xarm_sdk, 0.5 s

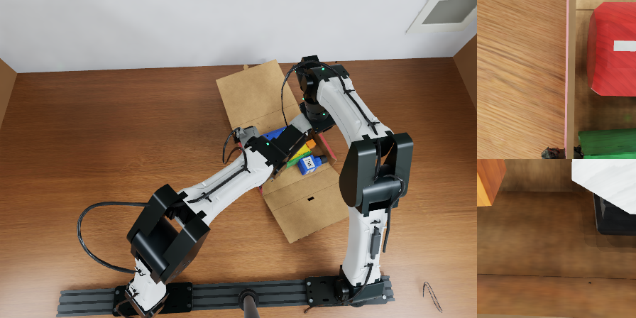R 454 -236 77, 7 -32 -95, 94 35 -5, 0. L 342 -21 76, 40 17 -90, 35 -94 -2, 2. Camera 68 20 797, 37 -1 -93, -4 -100 -1
right.set_servo_cartesian([454.2, -236.2, 76.7, -176.9, 18.8, 111.3])
right.set_gripper_position(0)
left.set_servo_cartesian([342.0, -20.9, 76.0, -178.8, -25.5, 20.2])
left.set_gripper_position(20)

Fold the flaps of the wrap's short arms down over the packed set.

right.set_servo_cartesian([442.1, -213.0, 58.1, -176.7, 17.0, 111.8])
left.set_servo_cartesian([343.3, -23.2, 76.0, -180.0, -25.3, 20.6])
left.set_gripper_position(0)
